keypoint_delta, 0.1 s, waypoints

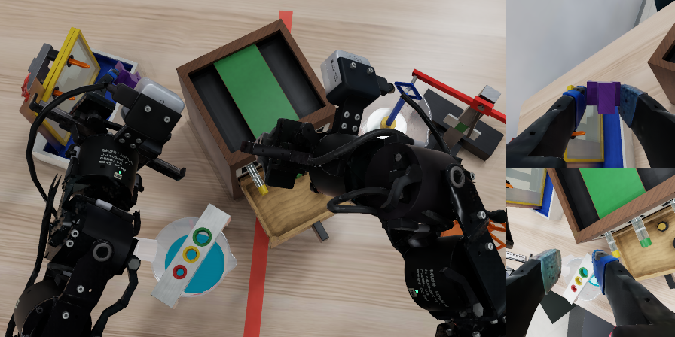R 21 600 201, -52 76 40, 83 56 2, 25. L -134 603 277, 4 37 93, 76 59 -26, 25. Camera 818, 0 96 29, 100 0 0

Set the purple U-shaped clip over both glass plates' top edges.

R503538459549508544550487544 L483458543494537473505561472
